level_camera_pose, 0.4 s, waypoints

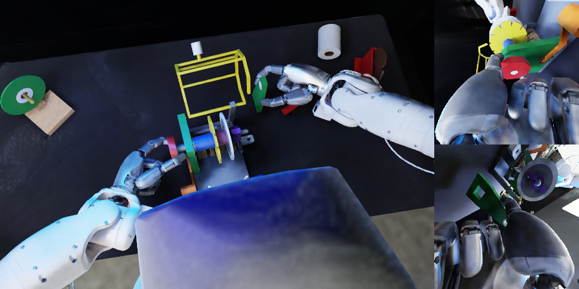R 118 722 329, -80 56 -19, 22 -3 -98, 41, tips -50 -69 202, -49 -123 203, -26 -75 100, -5 -78 94, 13 -85 83. L -97 696 161, 88 26 40, -46 70 55, 69, tips -52 59 199, -54 142 200, -25 76 99, -4 78 94, 15 84 84. Camera 814, 0 97 26, 100 0 0
R529681332420556481522497402041t500500500i500500500m500500500r500500500l500500500 L476674290588526540454570555069t500500500i500500500m500500500r500500500l500500500

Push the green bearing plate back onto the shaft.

R531683311423559475530499405000 L476674290588527540454570555058
